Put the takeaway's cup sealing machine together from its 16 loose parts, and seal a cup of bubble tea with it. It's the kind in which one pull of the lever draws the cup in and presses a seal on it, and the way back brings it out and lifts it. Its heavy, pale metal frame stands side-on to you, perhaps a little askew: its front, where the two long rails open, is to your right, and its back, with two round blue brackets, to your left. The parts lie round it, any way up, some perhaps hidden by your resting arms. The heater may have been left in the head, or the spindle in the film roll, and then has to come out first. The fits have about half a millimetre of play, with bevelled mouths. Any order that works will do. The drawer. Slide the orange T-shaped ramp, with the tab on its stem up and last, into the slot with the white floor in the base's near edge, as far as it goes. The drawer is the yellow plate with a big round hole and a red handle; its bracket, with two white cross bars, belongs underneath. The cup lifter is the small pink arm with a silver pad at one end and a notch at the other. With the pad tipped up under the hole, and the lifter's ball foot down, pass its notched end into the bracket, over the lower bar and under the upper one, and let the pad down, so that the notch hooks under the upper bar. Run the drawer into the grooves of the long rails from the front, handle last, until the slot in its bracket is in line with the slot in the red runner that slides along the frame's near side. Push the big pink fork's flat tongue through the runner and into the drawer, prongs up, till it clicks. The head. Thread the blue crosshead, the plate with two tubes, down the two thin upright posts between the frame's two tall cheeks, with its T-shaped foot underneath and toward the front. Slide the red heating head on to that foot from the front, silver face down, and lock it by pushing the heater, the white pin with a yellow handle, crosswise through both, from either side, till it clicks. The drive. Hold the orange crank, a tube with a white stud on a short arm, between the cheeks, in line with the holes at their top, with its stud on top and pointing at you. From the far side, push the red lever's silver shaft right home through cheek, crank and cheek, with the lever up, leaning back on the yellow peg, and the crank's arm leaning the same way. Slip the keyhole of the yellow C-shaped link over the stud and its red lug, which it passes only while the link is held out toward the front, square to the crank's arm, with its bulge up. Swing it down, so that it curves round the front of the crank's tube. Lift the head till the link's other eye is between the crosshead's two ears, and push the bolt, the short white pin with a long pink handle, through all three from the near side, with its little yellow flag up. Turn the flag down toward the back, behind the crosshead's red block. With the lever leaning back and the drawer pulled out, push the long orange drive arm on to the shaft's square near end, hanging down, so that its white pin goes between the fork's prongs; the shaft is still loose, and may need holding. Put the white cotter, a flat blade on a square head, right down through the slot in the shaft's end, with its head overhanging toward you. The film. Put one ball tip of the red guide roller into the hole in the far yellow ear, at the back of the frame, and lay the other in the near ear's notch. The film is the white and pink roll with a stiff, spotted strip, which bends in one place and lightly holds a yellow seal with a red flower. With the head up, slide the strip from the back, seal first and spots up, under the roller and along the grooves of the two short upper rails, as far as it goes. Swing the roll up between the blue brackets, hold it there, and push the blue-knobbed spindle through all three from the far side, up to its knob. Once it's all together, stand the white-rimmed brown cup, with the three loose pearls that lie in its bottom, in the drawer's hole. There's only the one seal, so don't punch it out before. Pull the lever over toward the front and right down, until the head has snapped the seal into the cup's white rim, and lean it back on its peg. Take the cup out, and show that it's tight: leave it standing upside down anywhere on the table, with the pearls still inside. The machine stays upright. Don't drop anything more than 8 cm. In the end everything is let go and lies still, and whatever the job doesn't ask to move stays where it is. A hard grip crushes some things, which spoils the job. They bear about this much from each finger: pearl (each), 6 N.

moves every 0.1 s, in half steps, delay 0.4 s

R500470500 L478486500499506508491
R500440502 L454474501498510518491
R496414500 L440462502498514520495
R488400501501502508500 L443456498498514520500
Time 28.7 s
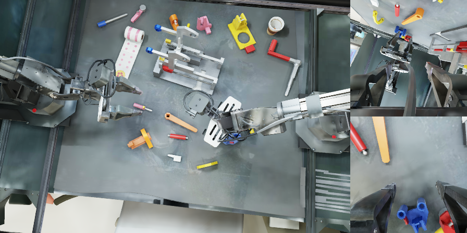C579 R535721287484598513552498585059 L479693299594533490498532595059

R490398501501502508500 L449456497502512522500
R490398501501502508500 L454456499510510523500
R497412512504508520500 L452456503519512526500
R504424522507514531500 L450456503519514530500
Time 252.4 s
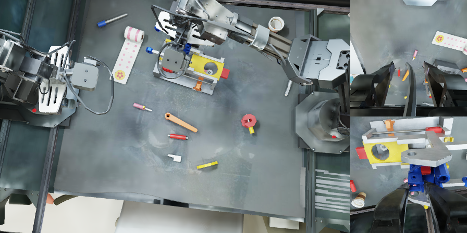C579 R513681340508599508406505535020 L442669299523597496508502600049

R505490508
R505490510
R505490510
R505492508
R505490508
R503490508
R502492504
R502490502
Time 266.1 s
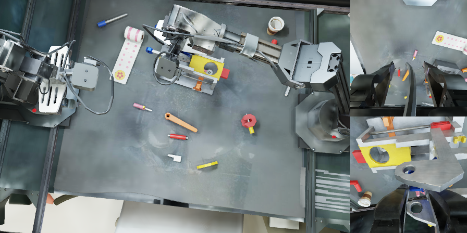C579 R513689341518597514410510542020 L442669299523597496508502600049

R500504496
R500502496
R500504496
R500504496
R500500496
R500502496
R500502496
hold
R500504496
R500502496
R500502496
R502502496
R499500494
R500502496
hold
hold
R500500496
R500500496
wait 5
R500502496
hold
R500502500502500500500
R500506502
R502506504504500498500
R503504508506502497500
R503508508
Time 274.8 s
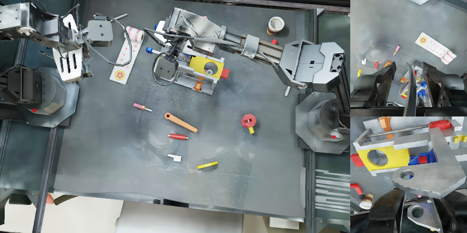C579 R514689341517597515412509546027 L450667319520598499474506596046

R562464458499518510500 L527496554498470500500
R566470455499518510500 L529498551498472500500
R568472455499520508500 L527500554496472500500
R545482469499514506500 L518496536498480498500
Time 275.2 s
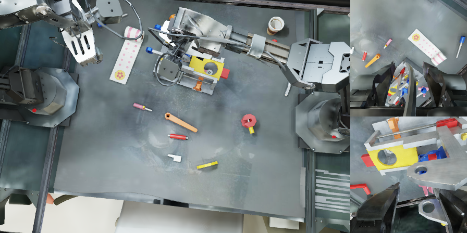C579 R520687337517598512415508552048 L453668328518598500459507591047

R545486467499514506500 L518496534498480498500
R555486464499518506500 L524500538498476498500
R564480455497522508500 L529502547498472500500
R543486468499514506500 L518498534500480498500
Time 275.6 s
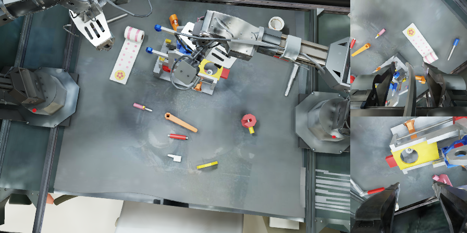C579 R530682330513599509421504561048 L457669337516599501445508583047

R543490468499514506500 L517500532500482500500
R552492461497520506500 L524502538498476498500
R560486454497524508500 L527506546498472500500
R563486449497526508500 L531508549498470500500
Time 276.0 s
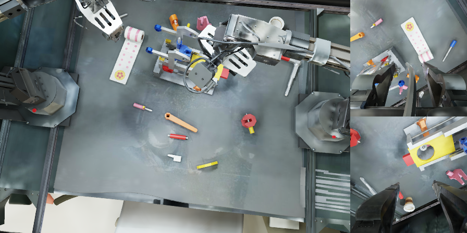C579 R540679324509599507429501570048 L461670343514599501434509575047

R563488449497526508500 L533510549498468500500
R556490454497524508500 L528510543498472498500
R554494454497526508500 L531514545500470500500
R557494450497528510500 L535518549500466500500
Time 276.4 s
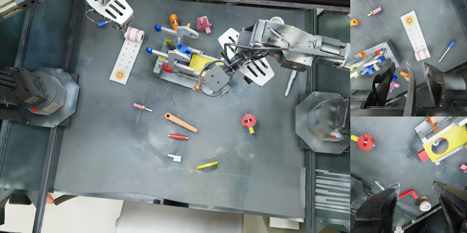C579 R550676317504600504440499580048 L466673349512599501424508564047

R546500457497522506500 L530512541500472500500
R544500457495524509500 L534516543500470498500
R548502453495532509500 L539524548498464500500
R533504465497524506500 L530514537500474498500
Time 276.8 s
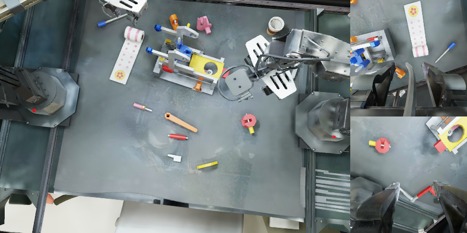C579 R561673308496600502455497589048 L472678357509600501412508548047

R530506463496522504500 L530516537500474498500
R534508458497528506500 L538524540500468500500
R525508467496522504500 L529516533500474500500
R521510468496522504500 L531518533500474498500
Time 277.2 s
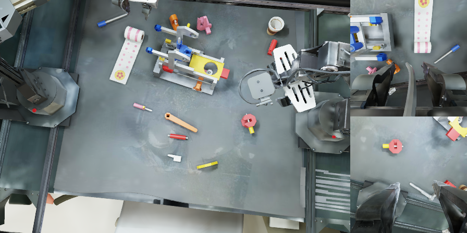C579 R569671300489599500471496596048 L478684363507600500405506531047

R523512466497528506500 L538526538500468500500
R517510470498522504500 L531518531500474498500
R513512471498520504500 L531522531500474498500
R511516471499528506500 L539528532500468500500
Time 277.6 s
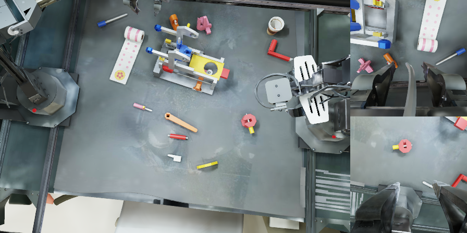C579 R575670294483599500488498599048 L483690369505600500401505514047

R508516475498522504500 L533522527500472500500
R501514486502508500500 L533526527500472498500
R496514498504504496500 L535526527500472498500
R494512503503502494500 L537526526500474498500
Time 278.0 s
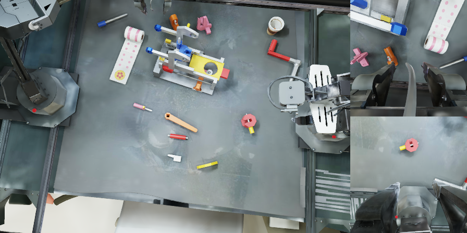C579 R579671287476597500505501600048 L490699374503600498400503495047

R492510503501500494500 L530516523502478498500
R494512503501500494500 L524508518502482498500
R492510503501500494500 L520502514502486498500
R492510505503500494500 L517496512502488496500
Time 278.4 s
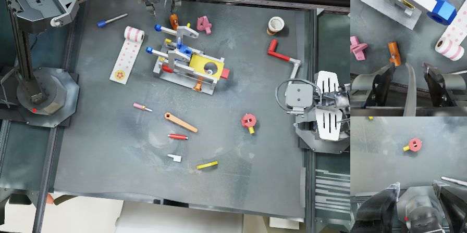C579 R580671285474597500509502600048 L496707377501600497402500479047

R492512505503500494500 L515492511502490496500
R492510505503500494500 L513490509502492496500
R492510503503502494500 L513488509504492496500
R492510505503502494500 L513486507504492496500
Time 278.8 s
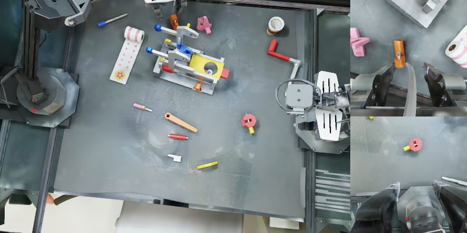C579 R581671285474597500509502600048 L499713379500600496405498470047

R492510503501500494500 L513486509504492496500
R492510503 L511484507502494496500
R494512503501500494500 L509480505
R494512505503500494500 L507474505
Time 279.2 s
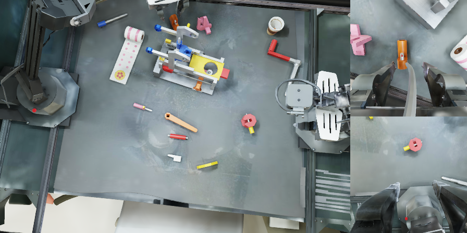C579 R580671285474597500509502600048 L501715380500600496406498465047

R492510505503502494500 L502474504
R492510505503502494500 L502472504
R492512505503502494500 L502474504
R492510505503502494500 L502474504
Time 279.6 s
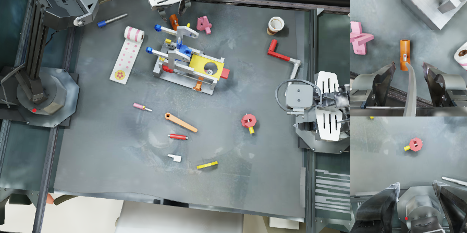C579 R581671285474597500508502600048 L502717380500600495407498463047

R492510503501500494500 L502474504
R494512503501500494500 L502472504
R492510503503502494500 L502472504
R492510505503500494500 L502474504
R492510503503500494500 L502472504
R492510503 L502472504
R494512503501500494500 L502476502
R494510503501500494500 L502476504
R492510503501500494500 L502478502
R492512505503500494500 L502478502
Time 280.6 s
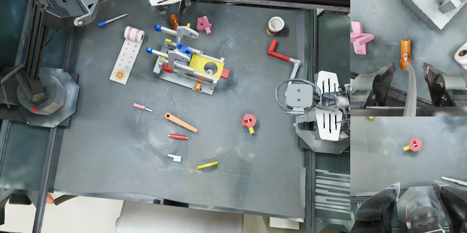C579 R580671285474597500509502600048 L502716380500600495407498463047

R492510505503500494500 L502478502
R492512503503500494500 L500478504
R492510503503500494500 L500478504
R492510505503502494500 L500480504
R494512505501500494500 L502480504
R492510503 L502480504
R492510503503502494500 L502480502
R492510505503502494500 L502480502
R492510505503500494500 L502480502
R492510503501500494500 L502480504
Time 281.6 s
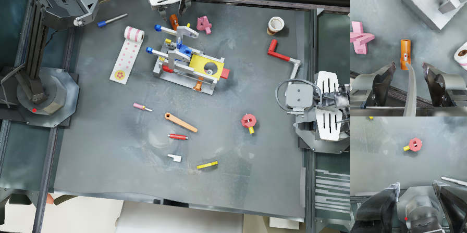C579 R581671285474597500508502600048 L502716380500600495407498463047

R494512505501502494500 L502480502
R492510505503502494500 L503486506504502498500
R492510505503500494500 L503492508506502497500
R492512505503500494500 L503492508504502498500
R494512505501502494500 L503498506504504498500
R492510505503502494500 L502504504504504498500
R492510503503500494500 L502504504
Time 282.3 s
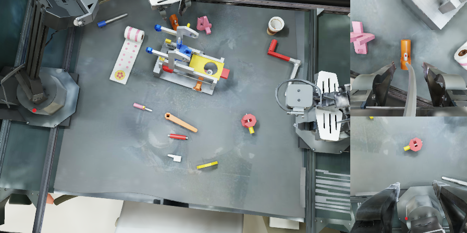C579 R581671285474597500509502600048 L502716381500600496407498463047

R492510503501500494500 L498504502
R492510503
R492510503503502494500 L496504498
R492510505503500494500 L496502498
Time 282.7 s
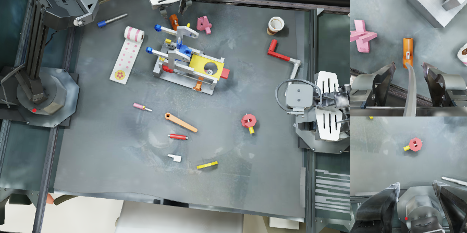C579 R580671285474597500509502600048 L503716382502600498407501464047

R492510505503500494500
R494512505501500494500
R492510503501500494500
R492512503503500494500 L496502498
R492510505503502494500
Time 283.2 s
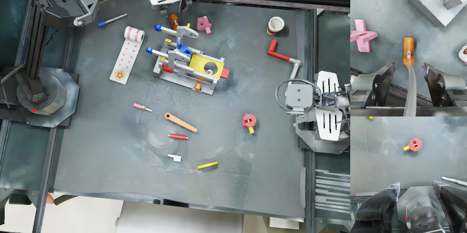C579 R581671285474597500509502600048 L503716382502600498407501464047

R492510505503502494500
R492510503501502494500
R492510503501502494500
R492510505503502494500
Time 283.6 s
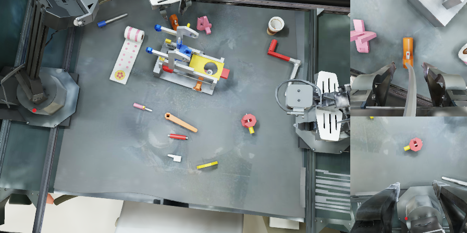C579 R581671285474597500508502600048 L502717382501600498406500465047

R492510505503500494500
R492510503501500494500
R492510503501500494500
R492510505503502494500
R492510505503502494500
R492510503503500494500
R494512505501502494500
R492510503501502494500
R492510503503500494500
R492512505503500494500
R492510505503502494500
R492510503501502494500
R492510503501502494500 L500502498
R492510505503500494500 L499506494
R492512505503500494500 L500504498
R492510505503500494500
R492510503501502494500
R492510503501502494500
R492510503503500494500
R492510505503500494500
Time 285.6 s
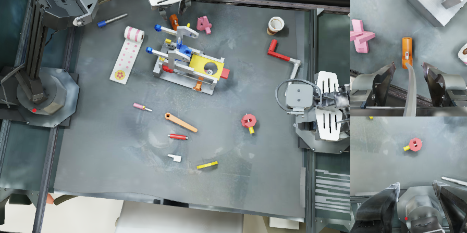C579 R581671285474597500509502600048 L502717382501600498406501465047

R492510503501500494500
R492510505503500494500
R492510505503500494500
R492510503503500494500
R494510505503502494500
R492512505503502494500
R492510503501500494500
R492510503
R492510503501500494500
R492510505503502494500
R492510505503502494500
R492510505503502494500
R492510505503502494500
R492510503501502494500
R492510503
R494512505501500494500
R492510503503500494500
R492510505503500494500
R492510505503500494500
R492510505501502494500 L500506498
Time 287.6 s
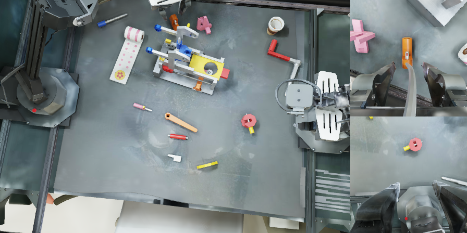C579 R581671285474597500508502600048 L502717382501600498406501465047

R492510503501502494500 L498512500
R492510505503502494500 L500512498
R492510505503502494500 L498514496
R492510503503500494500 L500518496
R492510503501502494500 L498518498
R492510503501502494500 L500520496498500502500
R492510505503502494500 L499522494
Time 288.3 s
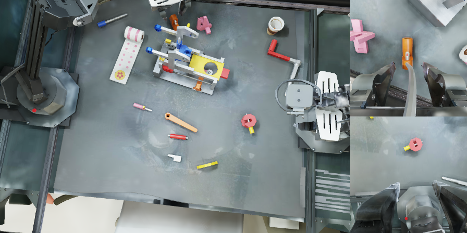C579 R581671285474597500508502600048 L502718382502600498406501465047

R492510505503500494500 L500520496
R492510503501500494500 L497526494
R492510503501502494500 L497532494
R494512503503502494500 L497530494
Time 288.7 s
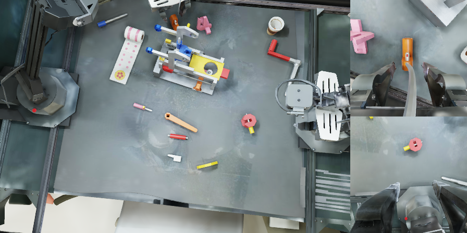C579 R581671285474597500509502600048 L502719382502600499406502465047

R492510505503500494500 L497526492
R492510505503500494500 L497522494
R492510503 L497522494
R492510503501500494500 L497522494
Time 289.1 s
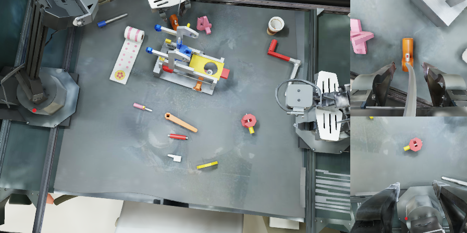C579 R581671285474597500509502600048 L502720382503600499407502465047

R494512505501500494500 L497522494
R492510505503502494500 L498520496
R492510505503502494500 L497522494
R492510505503500494500 L498520496
R492510503501502494500 L499520494
R492510503501502494500 L497520494
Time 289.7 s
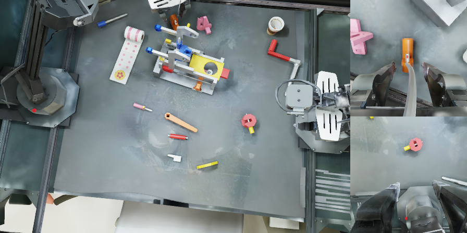C579 R581671285474597500508502600048 L502721382503600499407502465047

R492510503503500494500 L497520494
R492510505503500494500 L497520492
R492510505503500494500 L498520496
R494512505501502494500 L498518496
R492510503501502494500 L499518494
R492510503503502494500 L497520494
R492510505503500494500 L499518494
R494512505501500494500 L497518494
R492510503501500494500 L498518496
R492510503503502494500 L499518494
R492510505503502494500 L499518494
R494512505503500494500 L498518496
R492510503501500494500 L497518494
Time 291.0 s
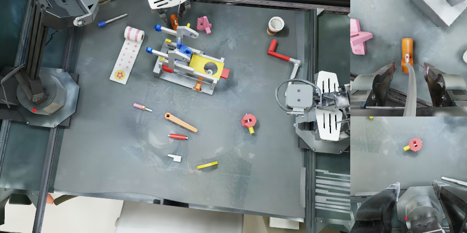C579 R581671285474597500508502600048 L502721382502600499407502465047

R492510503501502494500 L497518494
R492510505503502494500 L497520494
R492510505503500494500 L499524494496502504500
R492510503503500494500 L497528494497502506500
R492510503501502494500 L497526494497502506500
R494512505501500494500 L499522494
R492510503501500494500 L504516496
